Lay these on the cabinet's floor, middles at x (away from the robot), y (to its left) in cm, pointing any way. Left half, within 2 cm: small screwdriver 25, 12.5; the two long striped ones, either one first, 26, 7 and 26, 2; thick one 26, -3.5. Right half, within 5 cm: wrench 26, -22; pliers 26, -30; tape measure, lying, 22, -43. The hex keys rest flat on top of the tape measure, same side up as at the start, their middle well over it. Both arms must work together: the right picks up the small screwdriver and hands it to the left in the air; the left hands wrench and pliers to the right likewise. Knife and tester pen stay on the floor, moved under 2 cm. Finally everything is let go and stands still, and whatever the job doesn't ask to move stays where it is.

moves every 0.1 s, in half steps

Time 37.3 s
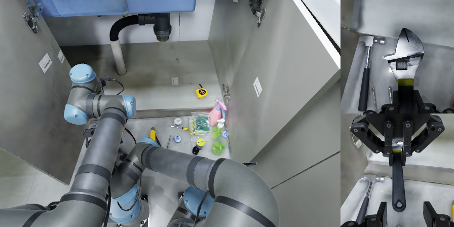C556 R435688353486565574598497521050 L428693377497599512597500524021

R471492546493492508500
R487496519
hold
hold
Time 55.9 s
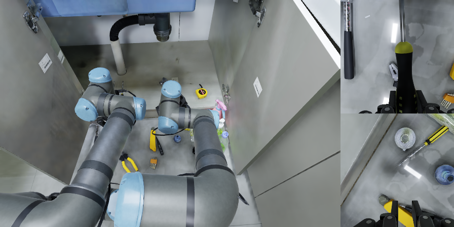C556 R496718381491599510562514423021 L441702366499599486598504521028

L523494644498508498490
L521498646496508498490
L521504646498508496490
L519504644498510496490
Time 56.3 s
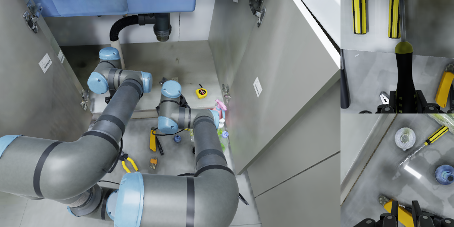C556 R496718381491599510562514423021 L444701389500599484599503516028

L520508638502510496490
L520510634502510496490
L524528614504510498490
L527544598504510498490
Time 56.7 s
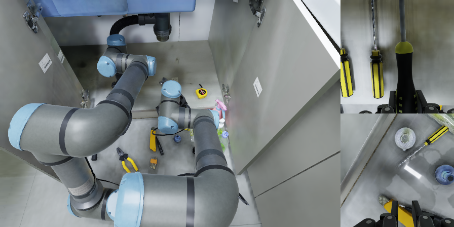C556 R496718381491599510562514423021 L449705415501599485600500509028

L519552544502506500490
L510546503
L502530478
L503514486
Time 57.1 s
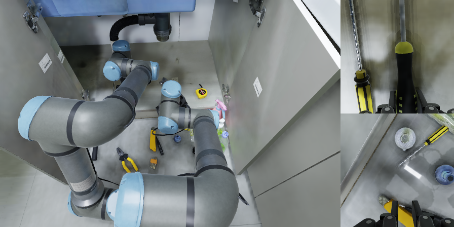C556 R496718381491599510562514423021 L450714417501599485600500508028

L502498496
L502494498
L500492500
L500492500
L500492500
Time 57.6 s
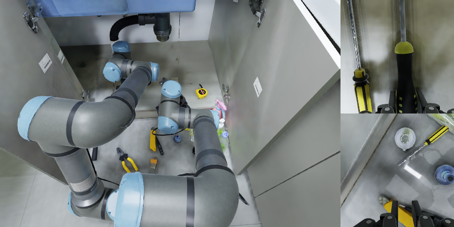C556 R496718381491599510562514423021 L450714417501599485600500508028

L500492502
L500494502
hold
hold
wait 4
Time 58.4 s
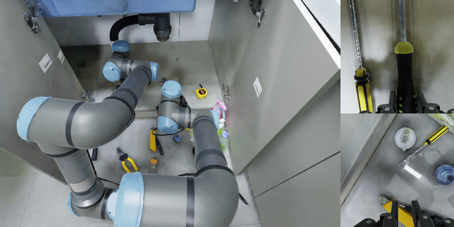C556 R496718381491599510562514423021 L450713417501599486600500508029

L500500500502500500514
L500500500502500500514
R508500499498512498500 L500480498500500500514
R516498497498522498500 L502460498498500500509
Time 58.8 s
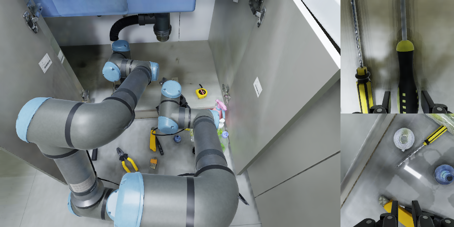C556 R496718381491599510559513420021 L450711417501599486600500508042

R526502502496538494500 L500442470512490495500
R532506506495548492500 L500440440525480492500
R543514519492556493500 L503446402539466491491
R550516526492558497500 L510454390543462491491
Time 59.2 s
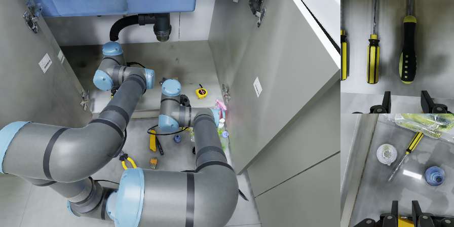C556 R502719383498600508533508406021 L451701405506600503598494521038

R564520531492558503500 L516470389543456489491
R572518527493558508500 L516478399539456485500
R581516514499556516500 L509496428524456478500
R586514502507556521500 L502506452512460473500
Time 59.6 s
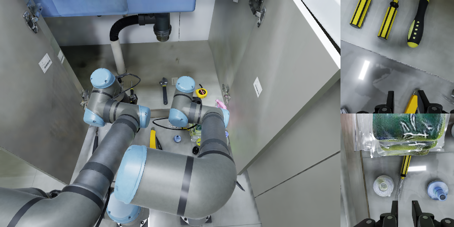C556 R516722387494600506496506400021 L453697388512596526587477544034

R569526493511544519500 L498512472502468472500
R551536492511534513500 L498512472504472476500
R523528494506516506500 L499508482503484486500
R510512497502506502500 L499504492500494494500
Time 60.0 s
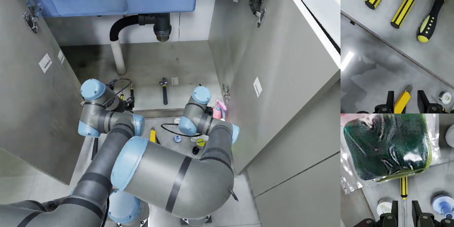C556 R524727386488598513477510403021 L453699384520593531575465556034

hold
hold
L502504500
L502504500
L500504500
L500504500
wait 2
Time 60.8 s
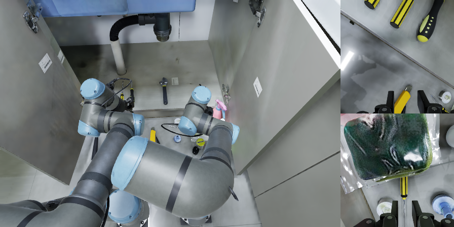C556 R524727386488598513477510403021 L453699384520593530575465556034

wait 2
R498520502
R496540504
R492566505
R489578509
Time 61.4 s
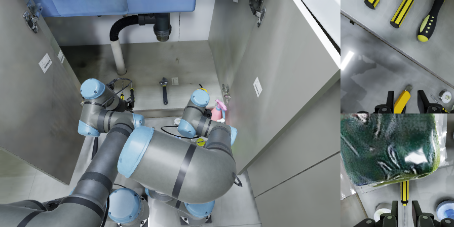C556 R523735387488598513478511403021 L453699384520593530575465556034

R489570507
R494552506
R498524502
R498510500
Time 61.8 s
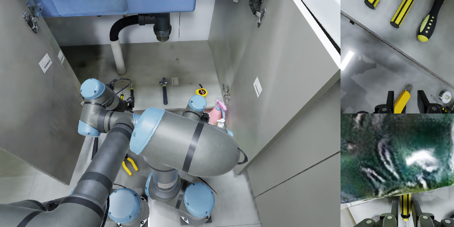C556 R522743388488598513478510403021 L453699384520593530575465556034

R500500500500498500479
R500500500500498500479
R500500500500500500480
R500500500500502500487
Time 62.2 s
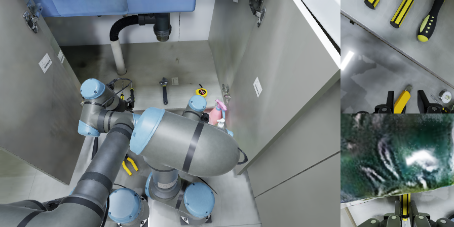C556 R522743387488598513478510403013 L453699384520593530575465556034

R500500500500500500487
R500500500500498500487
hold
R496476500 L504496494496486496500
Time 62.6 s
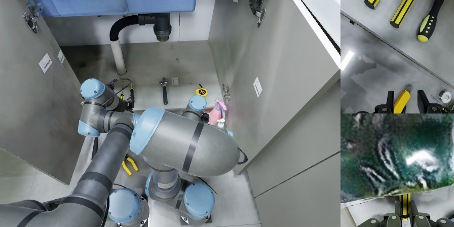C556 R522743387488598513478510403013 L453699384520593530575465557034

R492452499 L511494491493474491500
R476418498500490500490 L519488483485456487500
R460402495500480498490 L526484480483448483500
R434406491500458498490 L530480478481438481500
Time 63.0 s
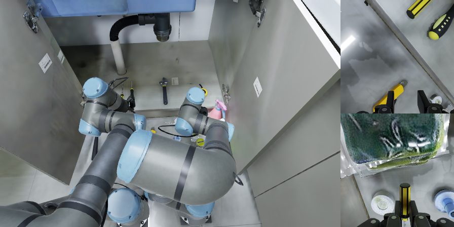C556 R517729387488599511487510401013 L456698381521594526553467578034

R417420486500446498490 L530480478481436481500
R409442483500436498490 L530484478479436480500
R409450483500436498490 L530484480479436482500
R413462486500436500490 L532488480479436482500
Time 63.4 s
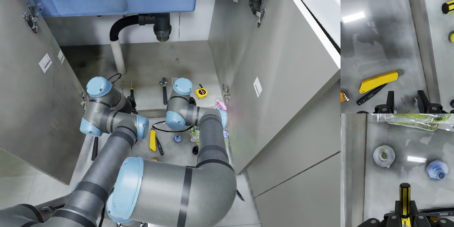C556 R501718384485599506525509404013 L462696377522595522513475596034

R415464486502438500490 L534488480479436482500
R433474489502450500490 L534494480481436483500
R447480490502460500490 L536500479479436484500
R472490496500478500490 L538512481479438486500
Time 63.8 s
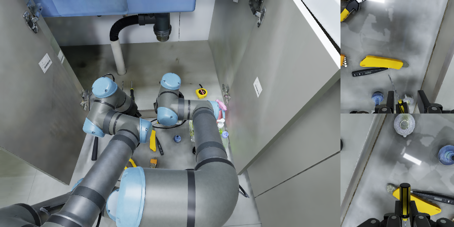C556 R489714382484599502553510416013 L468696374523596518471489595034

R488496497500490500490 L537522485479438486500
L535538493485454491500
L528550500488468493500
L516538501494488498500
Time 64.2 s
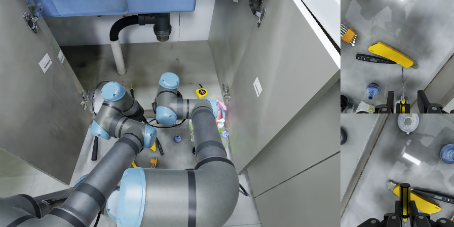C556 R488713381484599502555510417013 L474703373524596515446500584034

L506516500498494498500
hold
hold
hold
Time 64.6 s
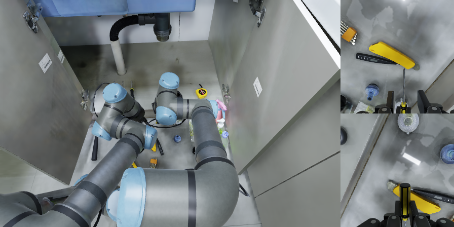C556 R488713381484599502555510417013 L474705373524596515445501583034

hold
L504510502
L508524505
L511542509
L513552509
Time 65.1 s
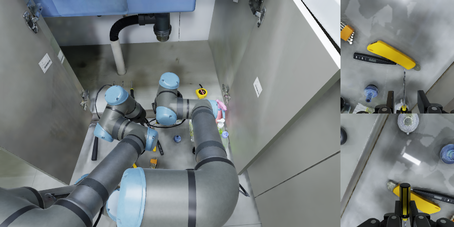C556 R488713381484599502555510417013 L476709374525596516445501583034

L512546507
L508536505
L504520502
L500510502
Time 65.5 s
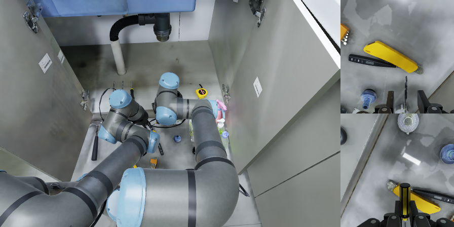C556 R488713381484599502555510417013 L477715374525596516445501583034

L500502500502500500467
L498502500502500500467
L500502500500500500467
L500498502500500500484
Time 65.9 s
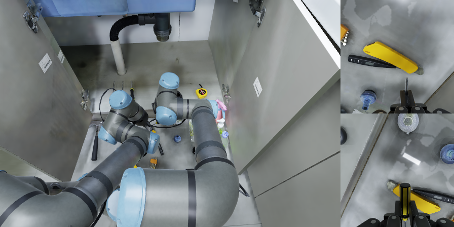C556 R488713381484599502555510417013 L477715374525596516445500583003

hold
hold
hold
hold
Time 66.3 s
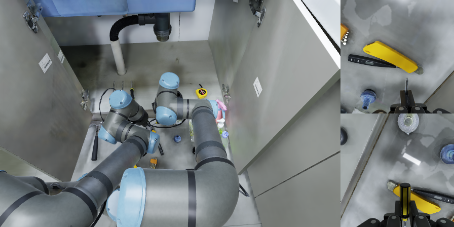C556 R488713381484599502555510417013 L477715374525596516445500584003

R498500500500500500520
R498500500500500500520
R498500500500500502520
R500500500500500502512
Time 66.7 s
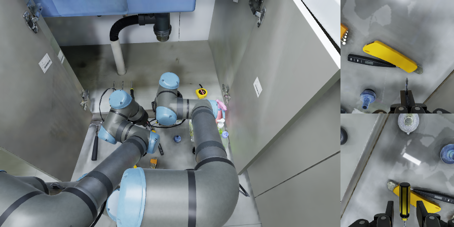C556 R488713381483599502555511417033 L477715375525595516445500583003

L482516499500506502498
L466530497502512504498
L439522508506534506498
L428500519511550509498
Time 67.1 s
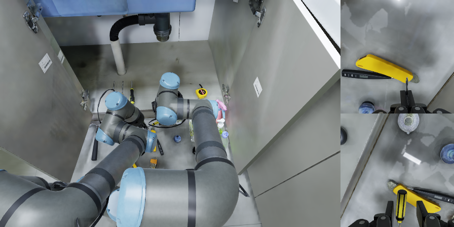C556 R488713381483599502555511417033 L470718375524596516457496590003

L418482530513564509498
L421478532513566509498
L427474543507568511498
L432474549503570514498
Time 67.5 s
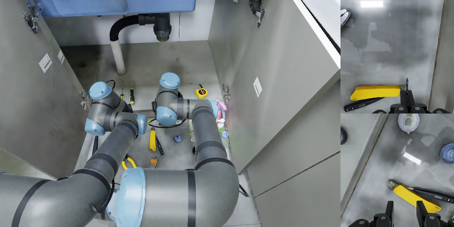C556 R488713381483599502555511417033 L456713382524596512498488599003

L441474562495570518498
L447474566490572521498
L452476575486570521498
L454478575486572521498
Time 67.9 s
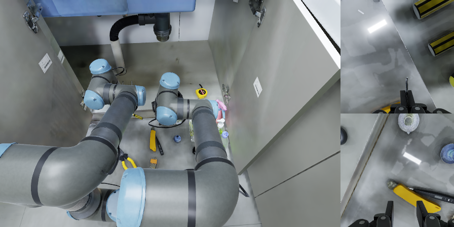C556 R488713381483599502555511417033 L447708395513599498544496590003

R504470498 L452482575487570517498
R510440499 L451484573487572515498
R508428477490482499500 L445488568487570511498
R502440452480462499500 L441490564489570509498
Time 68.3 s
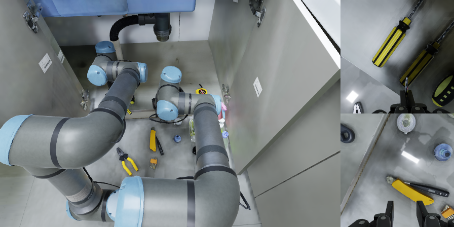C556 R489704379483599497560508420033 L437705408500599487579508561003

R490484425470444502523 L437494562488570505498
R484518419466438503523 L437496562488570503498
R478552414463436509523 L435500565484570503498
R478558416463436513510 L433504565482568503498
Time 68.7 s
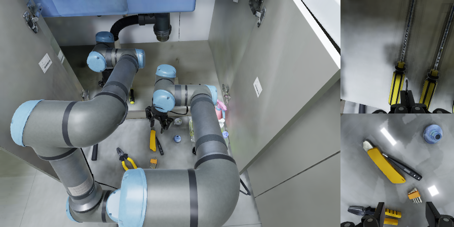C556 R487708364486594470586496448056 L426704420490598481597513520003

R478580418464440519500 L427518567480564501498
R480596418464442521500 L423528566480558499498
R486598443475462516500 L438540548486536499498
R490586467485478509500 L456542529494516502498
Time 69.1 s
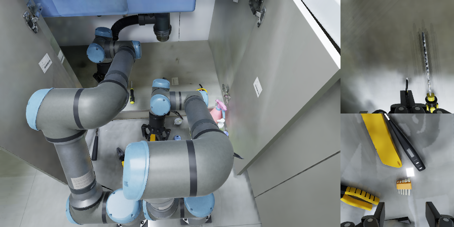C556 R483724351489585449597500478056 L414709430483595475598514487003

R497552492496494502500 L477534510
R498522496 L483522507
L494510502
L496506500
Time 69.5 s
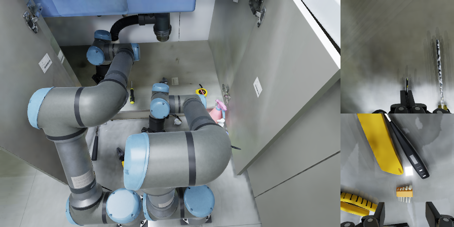C556 R483728350489584447598500480056 L411712431483595475598514487003

hold
hold
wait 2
R499510492500498500500 L500502500498500500514
R497520484500496500500 L500502500498500500514
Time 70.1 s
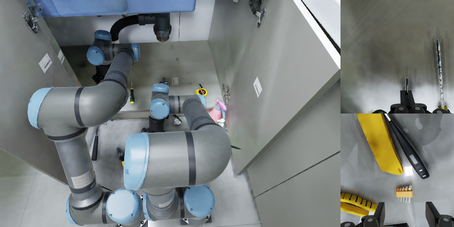C556 R483729350489584447598500480056 L411713431483595475598514487003

R496538472500492500500 L500476500500500500514
R495548464502492500500 L500452500
R495554462500494500500 L507436492508486499500
R495552466 L515434485514474499500
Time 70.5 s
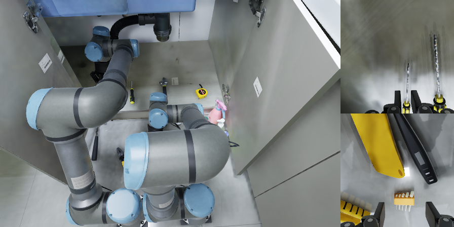C556 R482738343492584447599500484056 L412706430484596475599514491017

R496540478 L526456472520458495500
R497530482 L532474468521450493500
R499514492 L530494470517454491536
R498506496 L524498478513462493536
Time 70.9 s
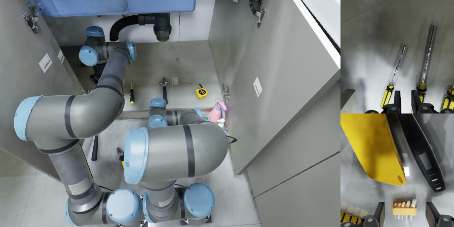C556 R482743340492584447599500485056 L417703425494598482597510521024

R498500500502500500460 L511498489506482496535
R500498502502500500460 L504494496504492500522
R500498502502500500460 L500492500502500500509
R500498502500500500460 L500492500
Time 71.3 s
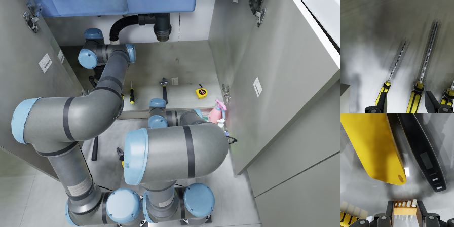C556 R482743340492585447599500485032 L418704424495599484596509527052

R500500500500500500468 L502490500
R500500500500500500468 L500490500
R500500500500500500468 L502492500
L502496500
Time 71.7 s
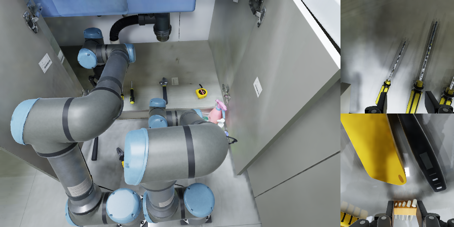C556 R482743340492585447599500485032 L418703424496599484596508527052

hold
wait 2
R500472500
R500446500
R504402506502498500490 L512504477498496500500
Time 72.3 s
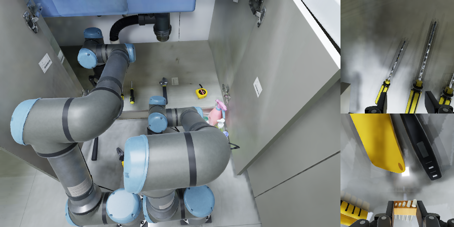C556 R482738340492584447599500485032 L418703424496599485596508527052

R507382511502494500490 L522508451498492498500
R522370530506486502490 L540516415496484496500
R533376545510478503490 L548520397496480494500
R551392568512466503490 L541522379495478492500
